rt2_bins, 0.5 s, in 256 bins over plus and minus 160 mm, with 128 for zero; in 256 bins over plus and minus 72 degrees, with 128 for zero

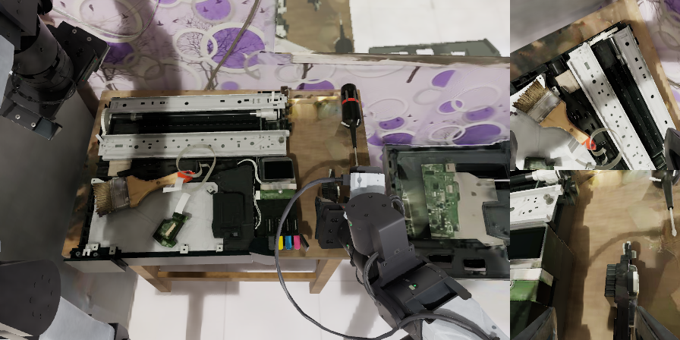R 259 -124 108, 78 22 -59, 10 -97 -22, 51. L 340 268 304, 33 18 -93, 87 -44 22, 96. Camera -6 -5 732, 47 2 -88, 1 -100 -2

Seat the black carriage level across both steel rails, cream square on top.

0 123 124 103 123 137 129 124 128 128 128 128 128 128 6
